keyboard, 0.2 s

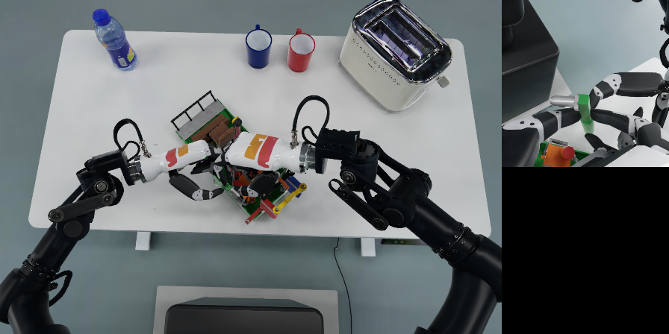R -46 714 176, -56 70 -44, -79 -29 55, 7, tips -8 117 202, -9 149 204, -16 119 145, -37 123 145, -55 128 144. L -56 740 190, 76 26 -59, 64 -18 75, 26, tips -17 121 184, -11 175 185, 1 134 131, 21 141 129, 39 150 128. Camera 1023, 0 96 29, 100 0 0

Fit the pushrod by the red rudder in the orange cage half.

R> x7 L> d3 f1 s2 z6
